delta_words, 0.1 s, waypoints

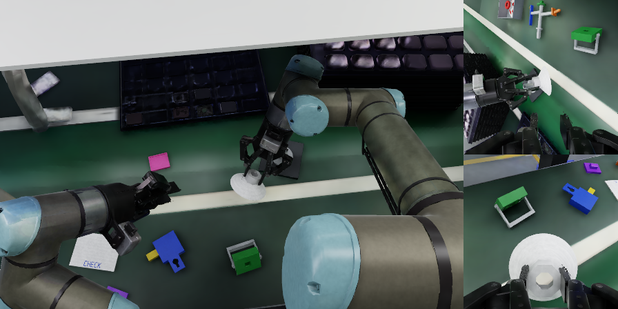R 57 902 375, -33 83 -44, -90 -14 40, 37. L -129 729 264, 57 71 42, -57 71 -42, 29. Camera 1024, 0 90 43, 100 0 0

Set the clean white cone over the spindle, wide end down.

R right 61 up 1 away 71 tipaway 20 ccw 7 tipright 12 close 10 L right 0 tipaway 0 close 1
